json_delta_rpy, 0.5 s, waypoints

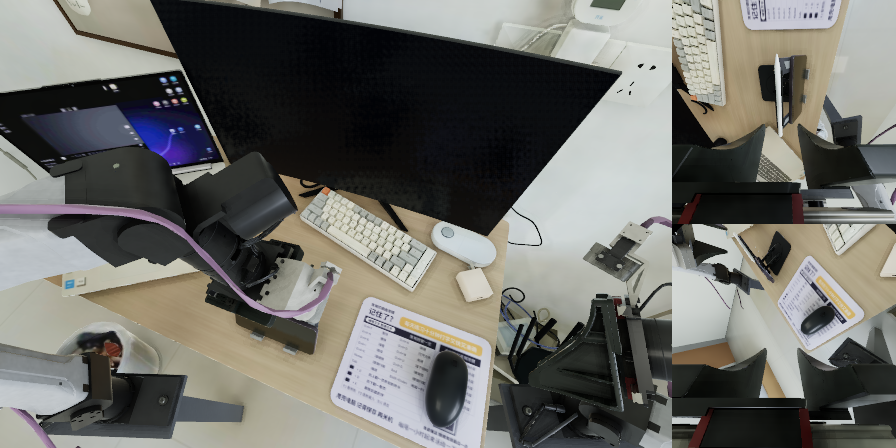R 35 -236 226, 23 75 -62, 33 -66 -68, 49. L 145 126 187, 1 -31 -95, -93 33 -12, 51. Camera -23 3 626, 54 3 -84, 3 -100 -1

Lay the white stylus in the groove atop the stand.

{"right": {"position": {"x": 0.3, "y": 0.2, "z": 0.0}, "rotation": {"roll": 0.0, "pitch": -0.1, "yaw": -0.1}}, "left": {"position": {"x": 2.9, "y": -6.0, "z": 40.7}, "rotation": {"roll": -1.5, "pitch": -0.7, "yaw": 0.5}, "grip": 0.61}}
